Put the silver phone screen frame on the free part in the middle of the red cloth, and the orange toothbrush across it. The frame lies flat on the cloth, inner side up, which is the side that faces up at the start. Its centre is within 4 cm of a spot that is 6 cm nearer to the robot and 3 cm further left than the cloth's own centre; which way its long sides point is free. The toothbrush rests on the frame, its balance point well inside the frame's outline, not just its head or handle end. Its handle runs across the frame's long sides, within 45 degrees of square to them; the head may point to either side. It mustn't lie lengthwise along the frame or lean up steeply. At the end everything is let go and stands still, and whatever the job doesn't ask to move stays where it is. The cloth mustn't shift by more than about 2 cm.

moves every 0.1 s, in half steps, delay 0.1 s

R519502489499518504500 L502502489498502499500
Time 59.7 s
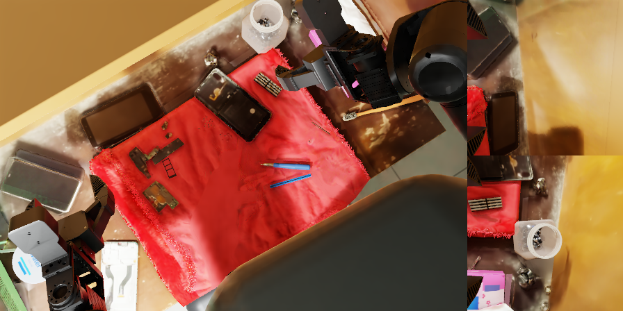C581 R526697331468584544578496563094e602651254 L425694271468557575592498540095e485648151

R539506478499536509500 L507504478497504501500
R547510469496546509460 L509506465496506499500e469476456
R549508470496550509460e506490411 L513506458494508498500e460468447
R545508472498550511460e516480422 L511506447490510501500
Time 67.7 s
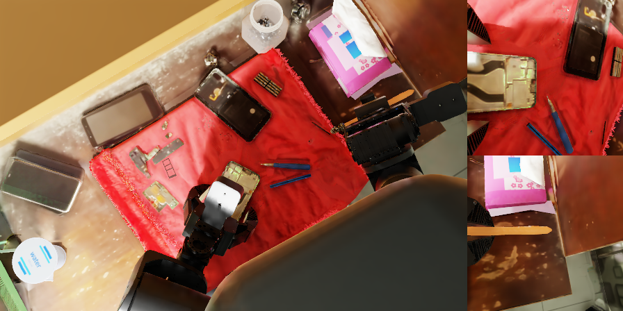C581 R563712307521588543548529417010e611643230 L496725267526583549588500453086e456651161

R443494462499450504490 L469432477508484498500
R445496464501450503490e539470507 L448428463517468497500
R448498463499450502490e536472512 L432452447518460495500
R451500465498452503490 L421472445519458493500
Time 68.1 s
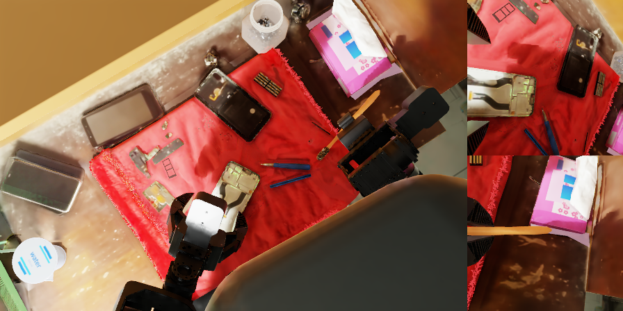C581 R550710299500588547576531443010e621637234 L486711262517577562595502470086e459643147

R452500468499452504490 L414484441516458494500
R452500468501450503490 L413486440515458496500
R452500468501450503490 L427490447511466498500
R451500470499450504490 L440494453507474497500
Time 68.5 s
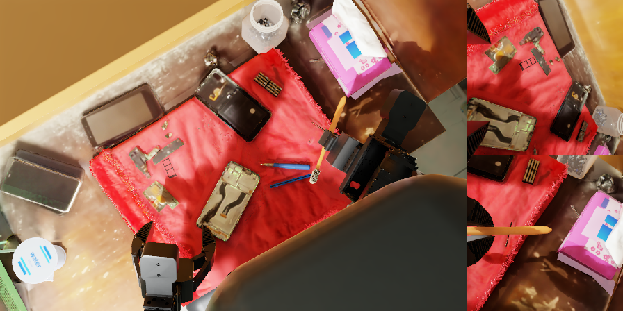C581 R540710292481588544591533473010e628632242 L470707252501568573600501498086e466630131

R449498471499450504490 L467498473504486498500
R450498474502450504490 L487502487
R450498474502452504490e503494545 L499502497
R449498471499452504490e499498545
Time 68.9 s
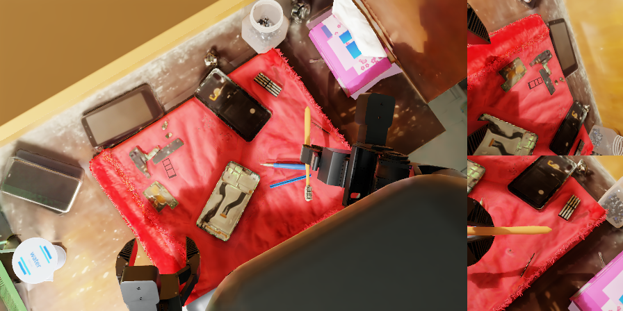C581 R531710287467587535594535502010e631629252 L466707249497567574600500504086e469626127

R448498473499450504490
R449498476502450504490
R449500476502452504490
R448500473502452504490
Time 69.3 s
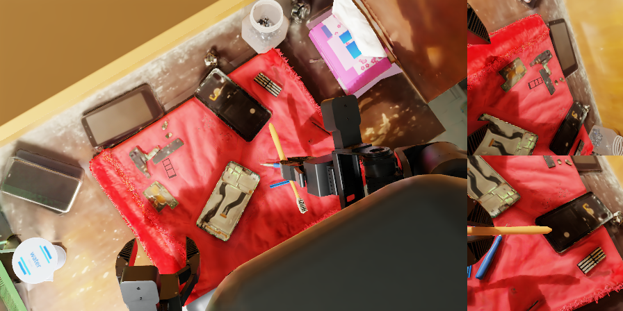C581 R519710279453586518584538539010e628630263 L466707249497567574600500504086e469626127

R446502474502452504490
R444504472501450506490
R441506473501450506490
R439510472502452504490
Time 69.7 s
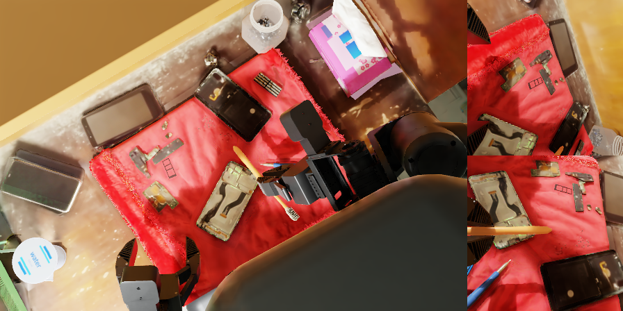C581 R509711272447585500563540566010e621635272 L466707249497567574600500504086e469626127

R442514471501456503490
R446516474501460503490
R467510488501478503490
R487502498
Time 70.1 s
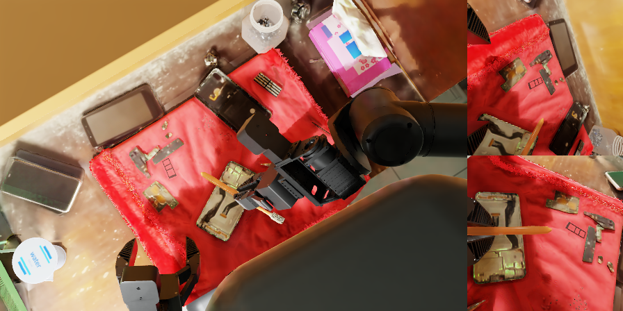C581 R499713266446583486543541580010e611640278 L466707249497567574600500504086e469626127

hold
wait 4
R489514498
R481528497
R481530497
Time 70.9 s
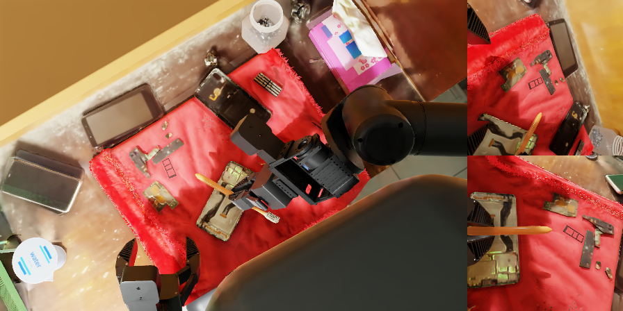C581 R498716266446583486543541580010e609642278 L466707249497567574600500504086e469626127

R484524499
R486518500
R488514499
R493508500
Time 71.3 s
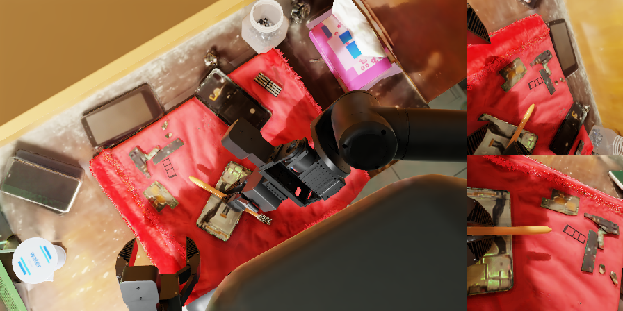C581 R494720266447583486543541580010e605644277 L466707249497567574600500504086e469626127

hold
hold
hold
R500500500500500500518
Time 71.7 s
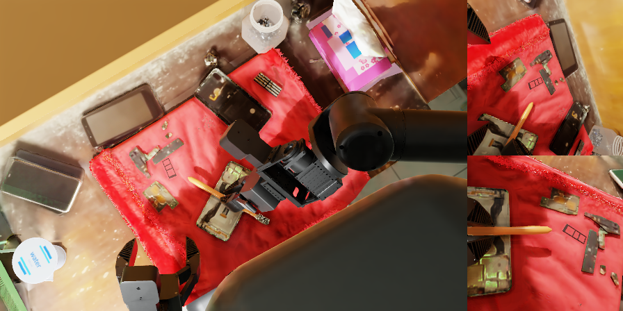C581 R494721266447583486543541580010e604645277 L466707249497567574600500504086e469626127

R500500500500500500518
R500500500500500500516
R500500500500500500507
hold
